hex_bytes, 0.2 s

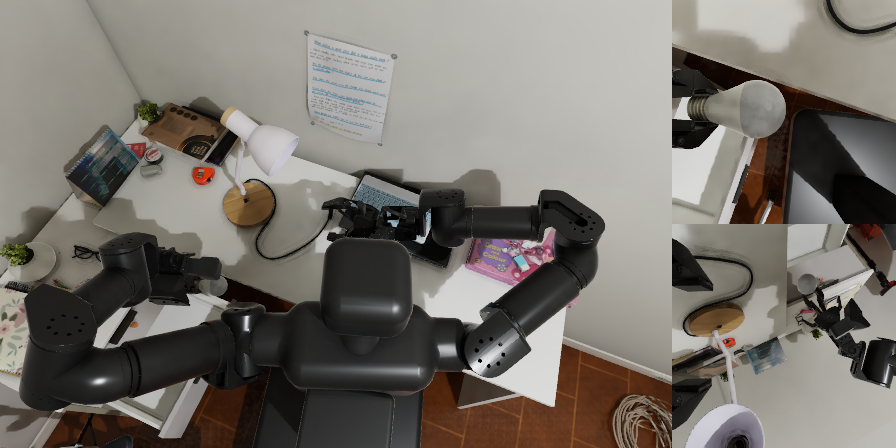R -17 888 481, -96 23 17, -12 -86 49, 81. L -366 1033 362, 14 99 7, -7 8 -99, 24. Camera 1064, 1 88 47, 100 -1 0

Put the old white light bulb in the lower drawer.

70C87266E7FB69C75D25465D89A9DF8387ED875E2C
